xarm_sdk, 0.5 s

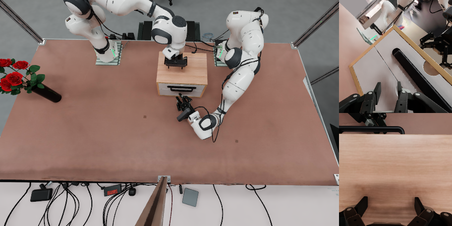R 255 64 208, 1 -1 -100, -5 -100 1, 89. L 421 94 101, -85 -52 0, -33 55 77, 35. Camera 874 30 1050, -32 0 -95, -1 100 0
right.set_servo_cartesian([254.7, 64.1, 207.6, 179.2, -0.4, -2.9])
right.set_gripper_position(848)
left.set_servo_cartesian([421.0, 94.1, 101.1, 89.9, -40.1, -58.7])
left.set_gripper_position(335)

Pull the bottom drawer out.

right.set_servo_cartesian([253.6, 64.8, 177.7, 179.7, 0.1, -3.2])
right.set_gripper_position(846)
left.set_servo_cartesian([421.7, 95.5, 99.6, 90.2, -40.0, -58.6])
left.set_gripper_position(337)
